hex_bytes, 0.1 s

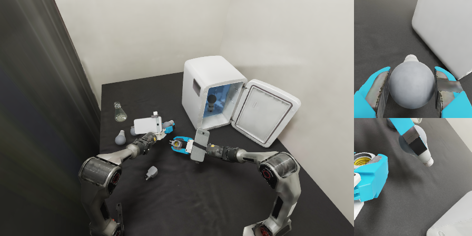R 12 795 549, -79 37 48, 27 -50 82, 35. L -32 755 646, 33 41 85, 93 -30 -22, 57. Camera 869, 2 73 68, 100 -3 0

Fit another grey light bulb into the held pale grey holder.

8058017FC7FA806802FF57FE8886D886A75A5FEA55
